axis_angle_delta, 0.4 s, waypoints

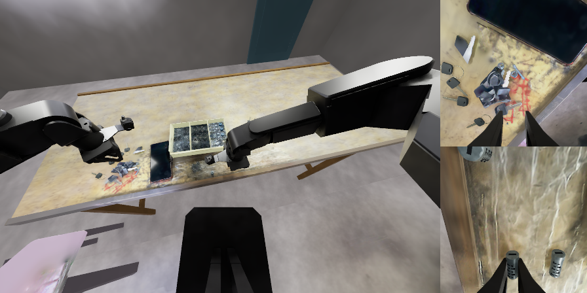R 409 -27 16, 0 0 -100, 97 23 0, 9. L 393 358 119, 0 0 -100, -74 -68 0, 20. Base. Camera 220 27 478, 51 0 -86, 0 -100 0

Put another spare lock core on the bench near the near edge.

right position: 0.0 0.0 -0.1; rotation: -0.14 0.30 -0.94 0.2; gripper: 3.2
left position: 0.0 0.0 0.0; rotation: 0.37 0.55 -0.74 0.2; gripper: 2.1
base: 0.0 0.0 0.0
